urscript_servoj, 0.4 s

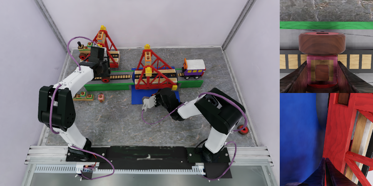R joints 39 105 33 41 9 -75, 360 -82 39, 75 43 -50, 51 9 85, 0. L joints -11 101 74 -23 -8 -10, 441 238 111, 65 2 -76, 3 -100 0, 31. Camera -110 4 850, 49 3 -87, 1 -100 -3
servoj([0.6876, 1.8241, 0.5735, 0.7174, 0.1538, -1.3103]) # right
rq_move(255) # right
servoj([-0.1891, 1.7581, 1.2907, -0.4004, -0.1411, -0.1712]) # left
rq_move(163) # left

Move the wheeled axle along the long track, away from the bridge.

servoj([-0.1569, 1.7335, 1.3801, -0.5067, -0.1212, -0.1460]) # left
rq_move(204) # left
